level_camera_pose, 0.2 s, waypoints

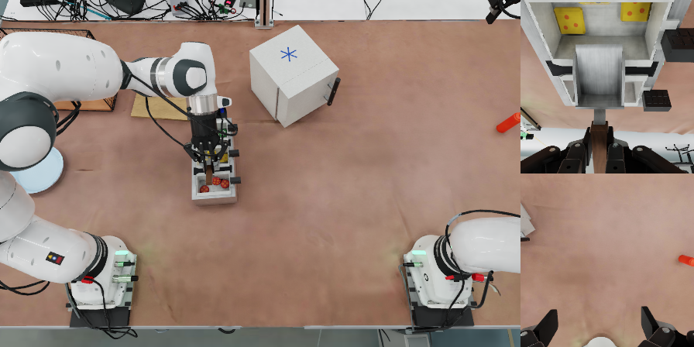R 558 542 566, 0 100 -4, 100 0 8, 89. L -157 889 339, 5 69 -73, 100 1 8, 19. Camera 1044, 0 94 34, 100 0 0
R639636391500600496600500508089 L461722335505569427600501508019

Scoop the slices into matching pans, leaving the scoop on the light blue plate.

L460721334505568427600502508000
